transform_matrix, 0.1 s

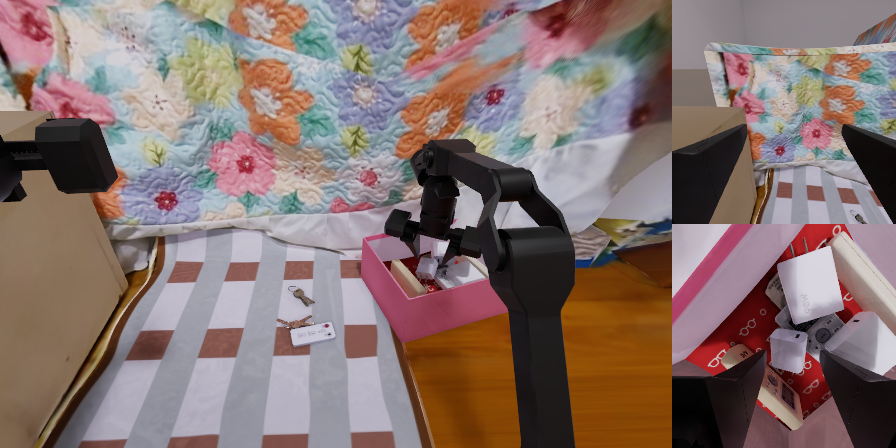R 470 -236 93, 14 -8 -99, -47 -88 1, 49. L 246 271 445, 100 9 4, 9 -100 -1, 86. Camera -121 -22 569, 84 -2 -55, -3 -100 0
right matrix: 0.871 -0.471 0.143 0.470 -0.464 -0.882 -0.083 -0.236 0.165 0.006 -0.986 0.093; gripper: 0.049
left matrix: -0.035 0.092 0.995 0.246 -0.011 -0.996 0.092 0.271 0.999 -0.008 0.036 0.445; gripper: 0.086

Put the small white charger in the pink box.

right matrix: 0.870 -0.472 0.145 0.470 -0.465 -0.882 -0.083 -0.236 0.167 0.004 -0.986 0.101; gripper: 0.048
left matrix: -0.019 0.088 0.996 0.250 -0.005 -0.996 0.088 0.271 1.000 -0.004 0.019 0.442
